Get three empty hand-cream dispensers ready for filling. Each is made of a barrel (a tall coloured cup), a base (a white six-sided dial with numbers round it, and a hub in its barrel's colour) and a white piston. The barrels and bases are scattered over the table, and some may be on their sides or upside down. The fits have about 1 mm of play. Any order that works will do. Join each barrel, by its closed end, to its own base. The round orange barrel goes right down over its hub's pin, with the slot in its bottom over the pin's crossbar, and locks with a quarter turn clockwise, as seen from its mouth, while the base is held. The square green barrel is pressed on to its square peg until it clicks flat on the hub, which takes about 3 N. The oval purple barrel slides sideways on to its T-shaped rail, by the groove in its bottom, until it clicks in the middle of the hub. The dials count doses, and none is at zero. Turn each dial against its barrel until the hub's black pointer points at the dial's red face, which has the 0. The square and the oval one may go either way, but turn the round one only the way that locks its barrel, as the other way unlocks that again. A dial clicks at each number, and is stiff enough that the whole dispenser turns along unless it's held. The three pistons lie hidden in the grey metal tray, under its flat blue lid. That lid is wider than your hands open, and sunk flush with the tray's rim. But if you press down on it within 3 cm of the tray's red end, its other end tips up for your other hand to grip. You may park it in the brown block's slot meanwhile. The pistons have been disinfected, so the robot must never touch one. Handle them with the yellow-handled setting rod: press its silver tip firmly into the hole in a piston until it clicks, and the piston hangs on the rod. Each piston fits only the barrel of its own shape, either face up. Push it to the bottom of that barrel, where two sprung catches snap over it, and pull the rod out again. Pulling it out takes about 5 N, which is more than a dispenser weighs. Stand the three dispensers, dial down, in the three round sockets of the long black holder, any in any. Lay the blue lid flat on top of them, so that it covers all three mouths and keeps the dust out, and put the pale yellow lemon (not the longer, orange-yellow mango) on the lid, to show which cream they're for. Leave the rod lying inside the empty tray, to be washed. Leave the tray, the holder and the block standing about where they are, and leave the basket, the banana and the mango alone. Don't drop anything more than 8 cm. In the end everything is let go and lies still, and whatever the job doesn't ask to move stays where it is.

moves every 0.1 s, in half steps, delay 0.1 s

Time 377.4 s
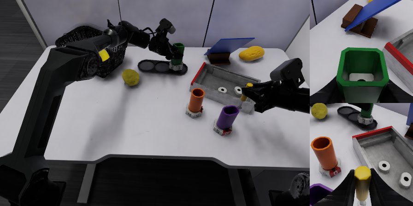C551 R564599345445546570579500561016 L526615410582553523535485408039

L509488485499508494490
L509486485499508494490
L509486485499508494490
L509486485497506494490
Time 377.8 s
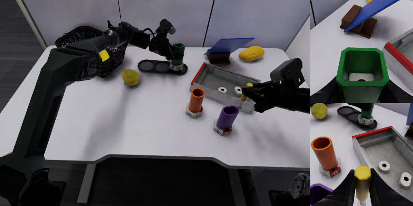C551 R564599345445546570579500561016 L526615410582552523535486407039

L509486485497506494490
L507486487498506496490
L505490490
L504492496
